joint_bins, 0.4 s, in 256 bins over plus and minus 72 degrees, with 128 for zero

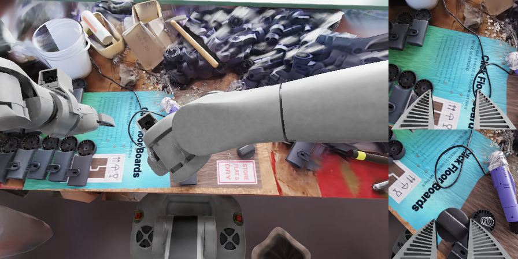R joints 33 -23 -120 -109 140 -29 -43, 448 55 106, 24 20 -95, 65 -76 0, 58. L joints -61 49 151 -119 -164 7 50, 514 250 166, 30 8 -95, 26 -96 0, 79. Camera 268 -44 700, 41 2 -91, 2 -100 -1

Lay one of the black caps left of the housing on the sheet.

119 136 126 137 123 132 129 111 128 128 128 128 128 128 128 170
